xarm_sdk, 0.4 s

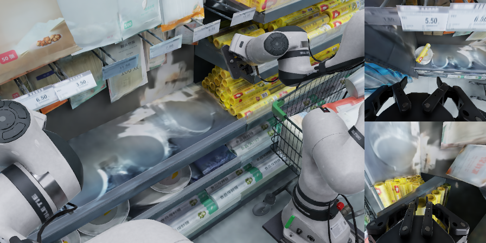R 546 -499 274, 71 -29 -64, 66 -3 75, 25. L 353 361 412, 51 1 -86, 2 -100 -1, 89. Camera -264 384 1052, 58 -45 -68, -61 -79 0
right.set_servo_cartesian([546.4, -498.9, 274.1, 130.4, 10.0, 76.0])
right.set_gripper_position(240)
left.set_servo_cartesian([352.9, 360.7, 411.9, -179.6, -30.7, 0.9])
left.set_gripper_position(844)

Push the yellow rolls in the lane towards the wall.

right.set_servo_cartesian([545.1, -512.9, 273.1, 130.3, 11.4, 74.7])
right.set_gripper_position(239)
left.set_gripper_position(845)
